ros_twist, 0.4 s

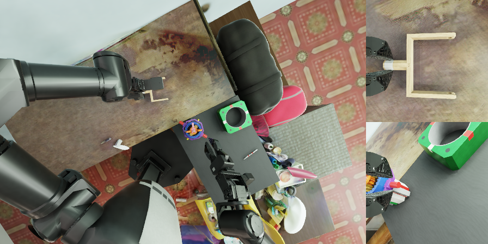R 370 -30 116, 21 52 -82, -91 -21 -37, 22. L 331 373 35, -1 1 -100, -65 -76 0, 18. Camera 416 173 819, -8 -7 -99, 66 -75 0

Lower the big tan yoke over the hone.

right_twist: {linear: {x: 0.000, y: 0.000, z: 0.000}, angular: {x: 0.00, y: 0.00, z: 0.00}}
right_gripper: {position: 0.023}
left_twist: {linear: {x: 0.000, y: 0.001, z: 0.014}, angular: {x: 0.00, y: 0.00, z: 0.00}}
left_gripper: {position: 0.000}
